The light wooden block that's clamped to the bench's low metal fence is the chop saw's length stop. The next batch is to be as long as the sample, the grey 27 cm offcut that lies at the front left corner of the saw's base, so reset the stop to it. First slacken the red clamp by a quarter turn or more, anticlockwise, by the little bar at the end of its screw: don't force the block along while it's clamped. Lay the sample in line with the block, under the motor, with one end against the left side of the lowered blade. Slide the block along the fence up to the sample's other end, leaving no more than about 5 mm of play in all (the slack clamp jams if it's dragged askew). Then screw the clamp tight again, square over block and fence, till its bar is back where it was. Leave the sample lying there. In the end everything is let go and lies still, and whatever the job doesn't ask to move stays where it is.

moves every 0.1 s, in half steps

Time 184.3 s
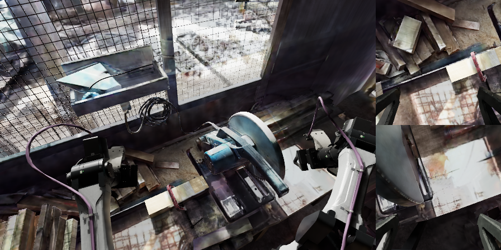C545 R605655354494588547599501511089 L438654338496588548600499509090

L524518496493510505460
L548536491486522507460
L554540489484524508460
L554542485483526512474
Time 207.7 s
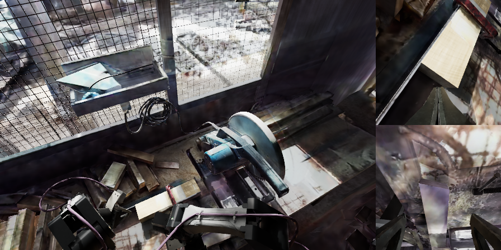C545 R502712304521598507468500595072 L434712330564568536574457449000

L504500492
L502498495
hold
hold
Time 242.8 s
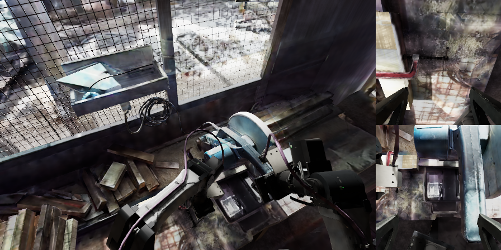C545 R557643328476582551591500542089 L504690326498600501545502411071

L496496482494508496500
L502502487497506497500
L503500490497504497500
L502500493
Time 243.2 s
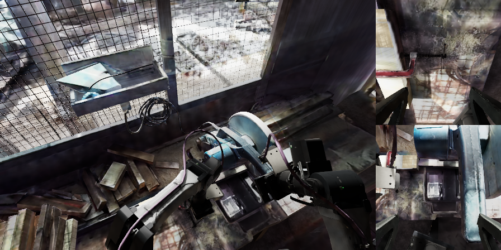C545 R557643328476582551591500542089 L503690325498600500544501410071

L502498495
L502498495
L501496497
L502496499
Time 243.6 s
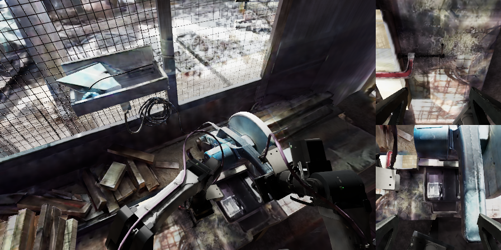C545 R557643328476582551591500542089 L503690324498600498543499410071

L500496500
L500496500
L500496500
L500496500
hold
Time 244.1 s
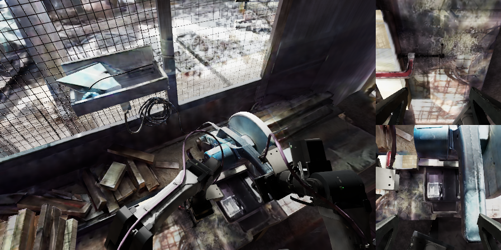C545 R557643328476582551591500542089 L503690324499600499543499410071

hold
hold
hold
hold
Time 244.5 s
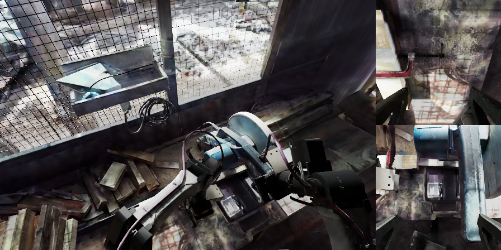C545 R557643328476582551591500542089 L503690324499600499543499410071

hold
hold
hold
hold
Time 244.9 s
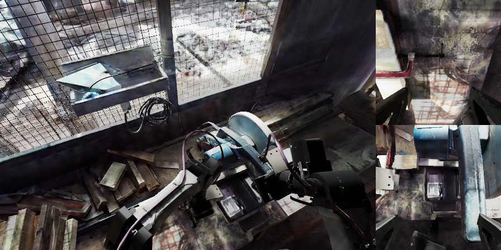C545 R557643328476582551591500542089 L503690324499600499543499410071

hold
hold
hold
hold
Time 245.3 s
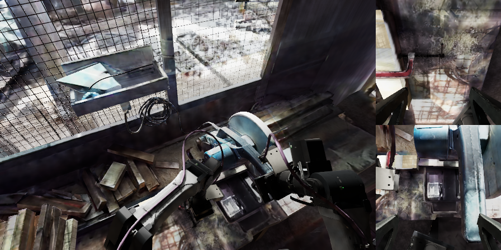C545 R557643328476582551591500542089 L503690324499600499543499410071

done
